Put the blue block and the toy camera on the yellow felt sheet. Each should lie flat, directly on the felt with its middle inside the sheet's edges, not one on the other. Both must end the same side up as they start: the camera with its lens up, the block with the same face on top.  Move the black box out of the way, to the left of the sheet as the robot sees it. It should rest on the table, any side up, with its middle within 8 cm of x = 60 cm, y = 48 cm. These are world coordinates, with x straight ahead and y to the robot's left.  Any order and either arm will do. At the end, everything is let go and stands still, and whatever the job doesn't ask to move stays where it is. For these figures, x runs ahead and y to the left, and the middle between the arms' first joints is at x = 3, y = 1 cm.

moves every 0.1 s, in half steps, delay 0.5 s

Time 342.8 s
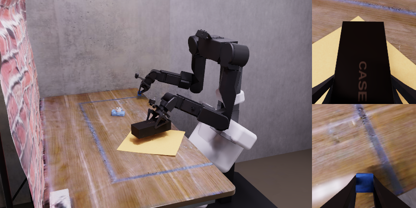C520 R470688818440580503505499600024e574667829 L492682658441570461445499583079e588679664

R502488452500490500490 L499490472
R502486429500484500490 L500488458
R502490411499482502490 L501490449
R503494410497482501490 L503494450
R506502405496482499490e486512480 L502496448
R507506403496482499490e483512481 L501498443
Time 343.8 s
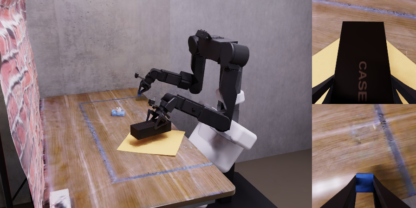C520 R470684804440580498494498600024e571668827 L491680649440570461446500584079e589678657

R509504403496482501490 L502506435
R508504424496486501490e483508483 L504506448
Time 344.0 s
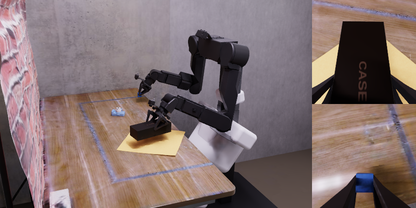C520 R470684796440580494488498599024e569669827 L491679645439570462446499584079e589677654

R508504429496486499490e479506486 L504508453
R507504422499484497490 L502510454
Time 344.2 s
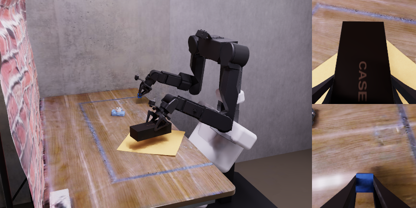C520 R471684791441580492484498599024e568670825 L491678641439569461446499584079e590676651

R502498411497482501490 L504508436
R503498431496488501490 L504506448
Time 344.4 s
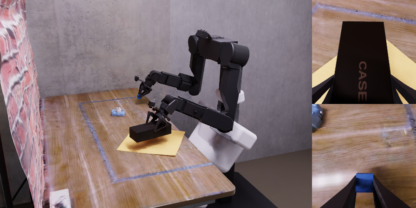C520 R471684785441580490480498598024e566671823 L491678637439569462446499584079e590675649

R511506427496488499490 L504508453
R510506419498484499490e473508474 L502510454
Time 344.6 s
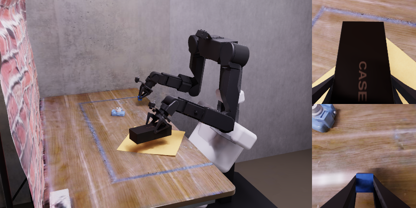C520 R472685778442580486476499597024e565672822 L491678633439569461446500584079e591674646

R508502401496480499490e463510468 L504506436
R506504430499486497490 L506504449501494496490
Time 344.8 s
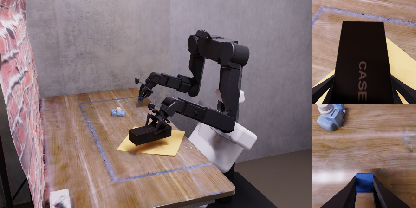C520 R472685773443580484471498596024e562672820 L491678629439569462447499585079e591673645

R506506434499488497490 L504506453
R509510420497486497490 L502510452
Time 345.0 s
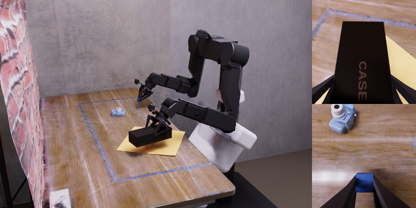C520 R472684768443580482468498595024e560673818 L491678625439569461446500584079e592672642

R510512402497482497490 L505508434
R508514429499488497490 L507506445
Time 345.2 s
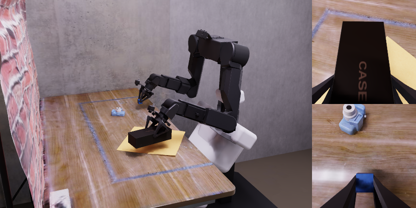C520 R473684761444580479462498593024e558673817 L491678621439569462447500585079e592671640

R509514433499488496490e474504472 L505506451
R510516425499486496490e467502467 L502510452
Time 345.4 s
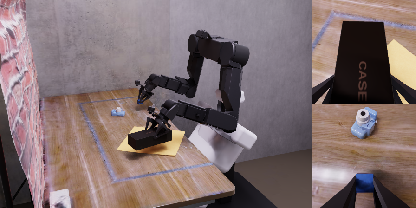C520 R473683756444580476459498591024e555674815 L491677617440569461446500584079e592670638

R505510408501482498490 L506508436
R505512434499488496490 L509508446
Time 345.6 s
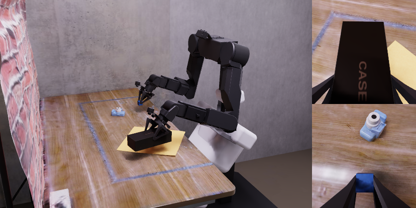C520 R473683749445579473454498589024e553675812 L490678613440570462446500584079e592669636

R508514429498488495490 L507508451
R511514421499484496490 L502512452
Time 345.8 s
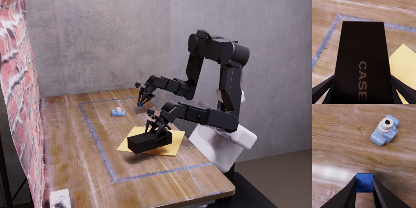C520 R474683743446579471451499587024e551675809 L490678609440570461446501584079e593667634

R513512403499482496490 L506510436
R509510427499488497490 L509506446
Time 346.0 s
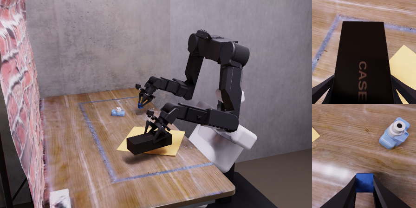C520 R474683737448579469447498585024e548675807 L490678605440570461447500585079e593666632

R508512431501488496490e473498463 L507510451
R510516425501484496490e467496461 L502512452
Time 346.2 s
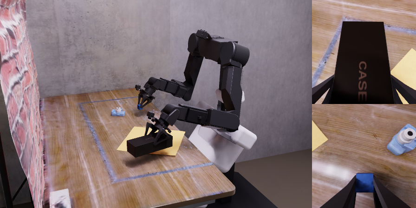C520 R474683732449579467444498583024e545676803 L490678601440570461446501584079e593665630

R508512405501480498490 L505512438
R510512429499488496490 L511510445503494499490
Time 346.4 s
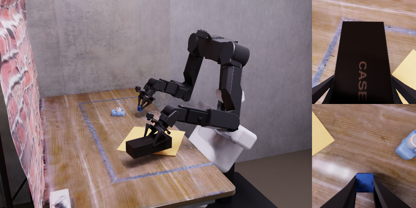C520 R475684726451579464440499580024e543676800 L490678597440570461447501585079e593664629

R515514429499488496490 L510514453504496499490
R513516422501484496490 L507520456
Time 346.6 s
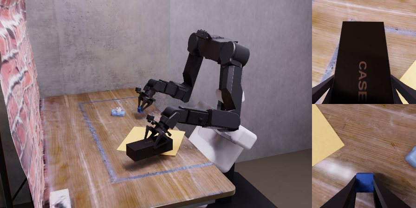C520 R475684720453579462437499578024e541676796 L490678592440570460446501584079e593662627

R513514405501480496490 L508518443503494499490
R510508425499486497490 L510512453503492499490
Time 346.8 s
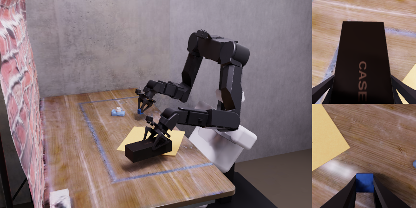C520 R475684714454580460433499574024e538675794 L489679589440570461447501585079e592661626

R512518430501488498490 L508522465504496499490
R514528426501486496490 L506530472
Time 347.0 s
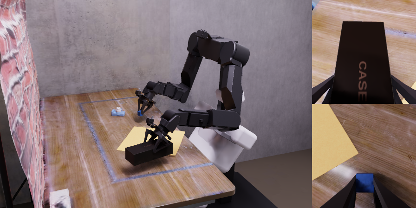C520 R475685708456580458430499572024e536675790 L490679585440570461446501584079e592660624

R517528417501484496490e474488448 L510534467505494498490
R513516434501488496490e477488462 L512526472505494498490
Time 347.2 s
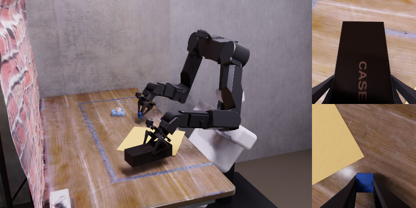C520 R476685702458580457427499568024e534675787 L489680581439570461447501585079e592659623

R512524455503490497490 L507520481
R510530459501492496490 L506520483
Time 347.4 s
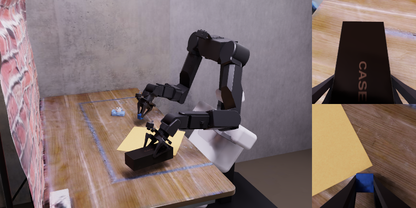C520 R476685697460579454424499565024e532674783 L490681578440569460446501584079e592657621

R517532457501492496490 L505518485
R515526459501492496490 L507520486
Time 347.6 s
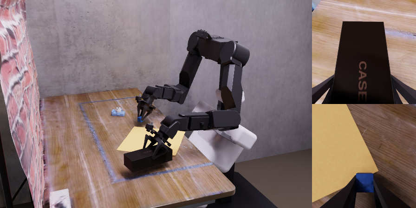C520 R476688691462579453422499562024e530674780 L489683576440569461446501584079e591657621

R513520462501494498490 L507516487
R513514471 L506512489
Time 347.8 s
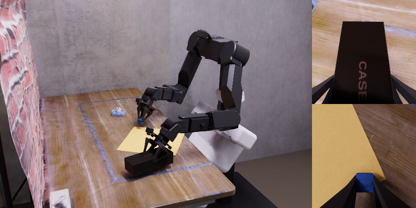C520 R476688687463579452420499560024e528673777 L490686574441570461446501584079e591657621

R514514473 L505510491
R513516475e490494486 L503512492
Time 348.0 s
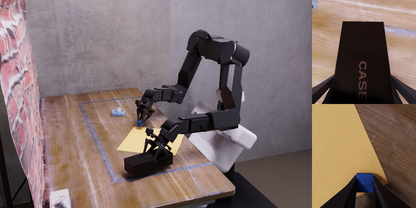C520 R476691685464580451419499558024e528672777 L490686573440570461446501584079e591657621

R514520473501494498490e490494486 L505514491
R513520477503492499490 L505514493
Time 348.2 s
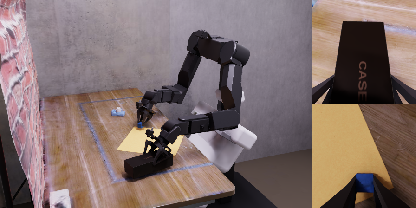C520 R476693683465580451418499557024e528672775 L490688573441570461446501584079e591657621

R505518485 L504514495
R507514487 L504510495
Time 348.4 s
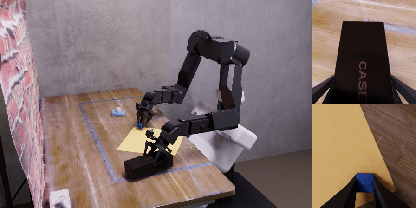C520 R477694682465580451418500557024e527672775 L490688572441570461446501584079e591657621

R507508487 L503508497
R508508488 L503506499
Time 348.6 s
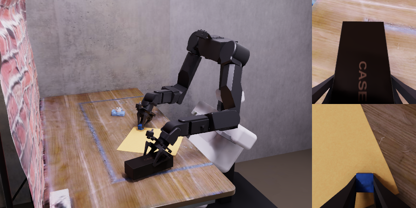C520 R477695680466579450418500557024e527672774 L490689572441570460446501584079e591657621

R509508486 L503506499
R508506488 L503504497
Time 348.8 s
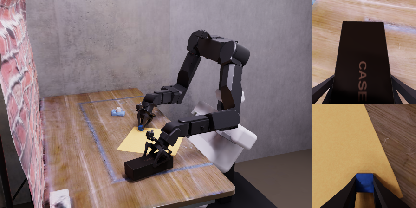C520 R477696680466580450417500556024e526672774 L490689572441570460446501584079e591656621

R508506490
R506506494
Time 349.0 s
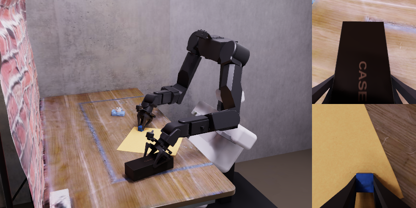C520 R477696680466580450417500556024e526671774 L490690571441570460445501584079e590656621

R504504499
R503504499
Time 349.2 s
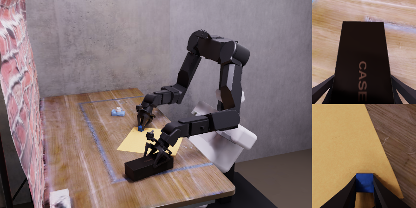C520 R477696679466580450417500555024e526671774 L490690571441570461445501584079e590656621

R502504501
R502502501
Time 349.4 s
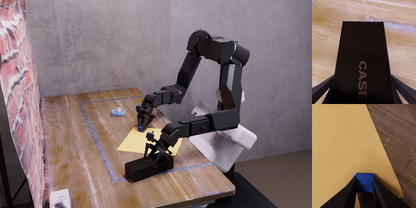C520 R477696678467580450416500555024e526671773 L490690571441571461445500584079e590656621

hold
hold
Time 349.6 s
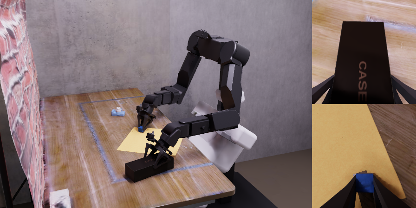C520 R478696678467580449416500555024e526671773 L490690571441571461445500583079e591656621

R502502501500500500534 L499502502500500500521
R500502500500500500534 L499500502500500500521
R500500500500500500530 L499502502500500500520
R498494499500500500510 L499502502500500500505
R498494499
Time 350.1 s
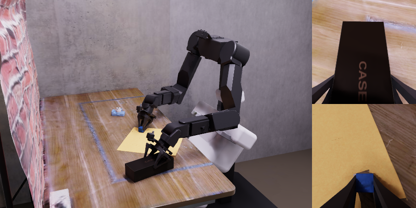C520 R478697678467580449416500555024e526671773 L490690571441571461445500583079e591657621

R499492497
R499494497
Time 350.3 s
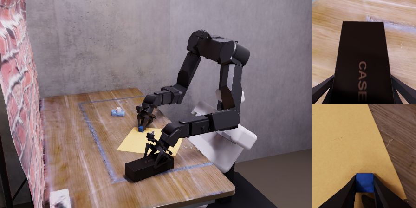C520 R478697678467580450416500555037e526671773 L490690571441570461445500583087e591656621

R504472506 L502496501
R510452514 L504492501
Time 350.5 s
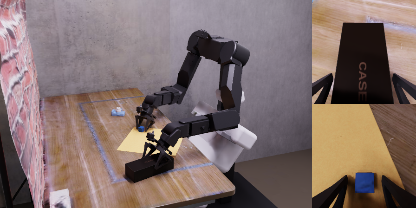C520 R478698678468581450416500555056e526671773 L490690571441570461445500583098e590656621

R502432530495508502500 L504488499
R489432549494516504500 L507482498
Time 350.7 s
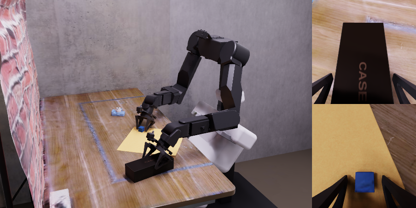C520 R478698678468581451416500555057e526671773 L490690571441570461445500583098e590656621

R486456546497514503500 L508486496
R478482562499522502522 L512484491
R464494576502532501522 L517482489
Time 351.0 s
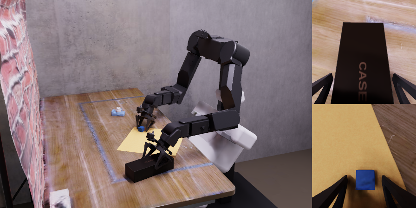C520 R479696679469582452416500554057e526671773 L491690571441571461445500583098e590656621

R473496563502524501513 L517484489
R471496564501524503512 L515478493
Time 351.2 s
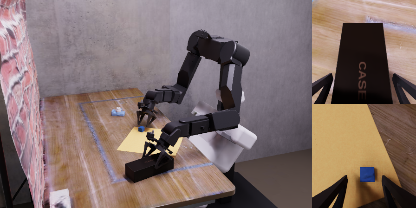C520 R480689680467581451417501556057e526671773 L490689571441571461445499583098e591656621

R466492573499532502512 L516478497
R473498563500524500507e502500530 L514482496
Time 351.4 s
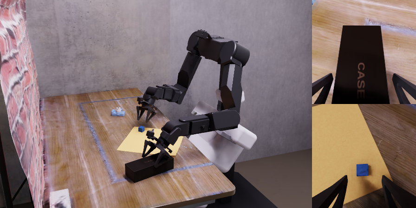C520 R479685683464580452421501561061e527672774 L490688571441571462445499583098e591656620

R473500565502524501500e499498532 L520484499
R465496575504532501500 L524482504
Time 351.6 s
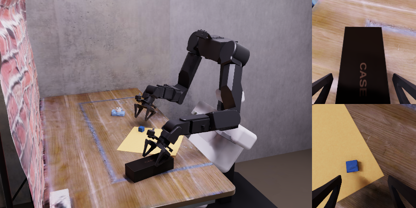C520 R476684688460580456427501568077e528673776 L491686571440571461445499583098e591656620

R474494554502522501500 L520486505
R474496556500524500500 L521488506
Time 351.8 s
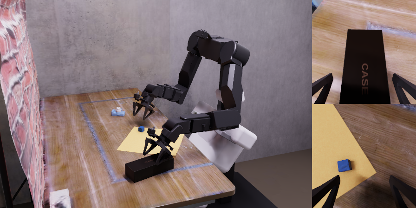C520 R473683693455580459433500574085e529673777 L491684570440571461445499583098e592656619

R467498573500532500500 L529492508
R474498561502524501500 L528496506
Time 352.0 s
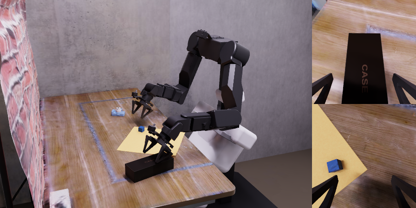C520 R471683698452580463440501580089e530674779 L492681570440570461445499583098e592655619

R474500561502524501500 L527496508
R465498575502532501500 L528496510
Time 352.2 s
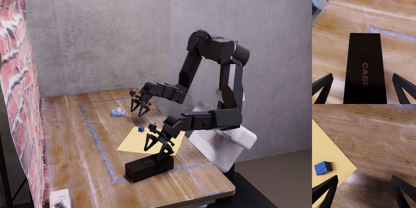C520 R468682703449580469448500586089e530673780 L493679571440570461445499583098e593655619

R471500562502524501500 L524498509
R471502562502524501500 L523498506
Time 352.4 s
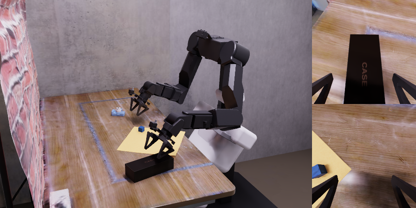C520 R466682707447580473456501590089e530674780 L494677572440570461445499583098e594655619

R465500575503532499500 L525498507
R471502564503526499500 L523502506
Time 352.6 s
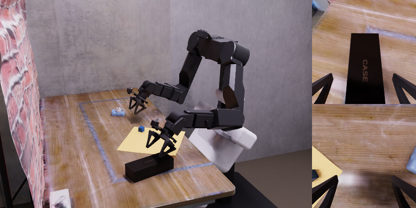C520 R463681711444580477463500593089e531674780 L495676572440570461445499583098e596656619

R468506561503524499500 L523502506
R466502566503528499500 L523502506
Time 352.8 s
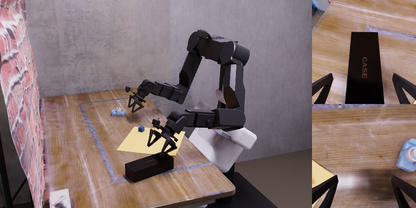C520 R460681717442580482472501596089e531674781 L497675574440570461445499583098e597656619

R464500564504526499500 L521502506
R467498552504520501500 L522504504
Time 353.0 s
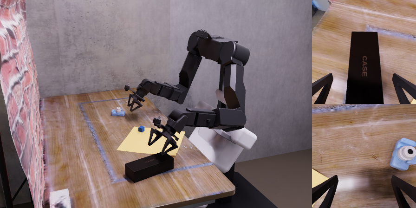C520 R458680721441579487480501598089e531674781 L497674574440570461445499583098e598656619

R471500547502518501500e499500496 L520504503
R473502546504516501500e502502494 L520504503
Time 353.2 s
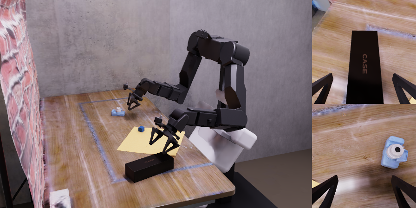C520 R457680725440580492488501599089e531674781 L499674575440570461445499583098e599657620

R479502535501514498500 L518506502
R489504513499508497500 L515506501
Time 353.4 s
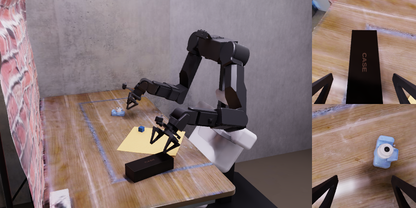C520 R454681730441580497497501600089e531674781 L500673576440570461445499583098e600657620

R488502510500506500500 L515508501
R487502512500506500500 L516508502
